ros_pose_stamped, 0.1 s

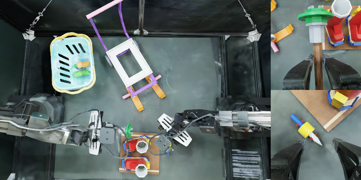R -88 -126 65, -40 20 -89, 69 71 -15, 50. L -58 108 171, 0 -60 -80, -100 0 0, 12. Camera 3 7 866, 15 2 -99, 1 -100 -1
right_pose: {position: {x: -0.0885, y: -0.1264, z: 0.0652}, orientation: {x: -0.380, y: -0.896, z: -0.016, w: 0.230}}
right_gripper: {position: 0.0501}
left_pose: {position: {x: -0.0582, y: 0.1077, z: 0.1706}, orientation: {x: 0.669, y: -0.671, z: 0.225, w: 0.226}}
left_gripper: {position: 0.0117}

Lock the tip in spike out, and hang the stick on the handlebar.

right_pose: {position: {x: -0.0918, y: -0.1306, z: 0.0660}, orientation: {x: -0.303, y: -0.923, z: -0.003, w: 0.237}}
right_gripper: {position: 0.0508}
left_gripper: {position: 0.0000}
